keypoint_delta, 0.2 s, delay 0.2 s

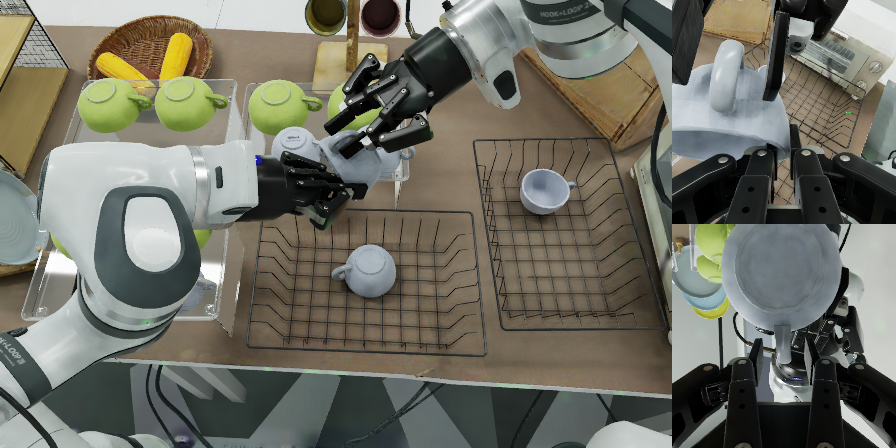R -7 492 386, -81 40 -43, 45 -4 -89, 38. L 8 548 348, 82 49 29, 45 -25 -86, 10. Camera 855, -3 88 48, 100 3 0

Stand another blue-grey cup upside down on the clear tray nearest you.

R497499498517501468483504535 L499500501496503508505498490
